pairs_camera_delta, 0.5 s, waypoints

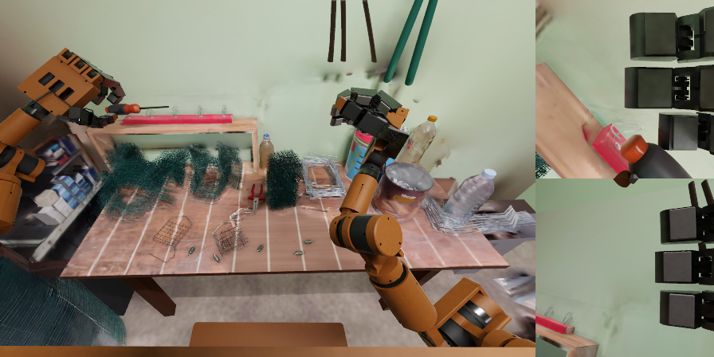R 174 -180 514, -90 -42 9, -20 22 -96, 41, tips -135 -53 130, -141 -101 129, -117 -128 128, -95 -153 115. L -524 -234 711, -20 23 95, -17 -97 20, 13, tips -138 62 126, -132 102 117, -82 103 112, -59 126 101. Base. Head 0 43. Camera 627, 0 -73 -68

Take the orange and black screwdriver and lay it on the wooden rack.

R: grip=-1 thumb thumb_x=+0 thumb_y=+0 thumb_z=+0 index index_x=+0 index_y=+0 index_z=+0 middle middle_x=-1 middle_y=+0 middle_z=+0 ring ring_x=+0 ring_y=+0 ring_z=+0 | L: position x=-72 y=+10 z=+14 rotation rx=+2.4 ry=-5.8 rz=-2.9 grip=-1 thumb thumb_x=+0 thumb_y=+1 thumb_z=-1 index index_x=+0 index_y=+0 index_z=+1 middle middle_x=+1 middle_y=-1 middle_z=+0 ring ring_x=+1 ring_y=-1 ring_z=+0 | base forward=+0 left=+0 turn_left=+0.0
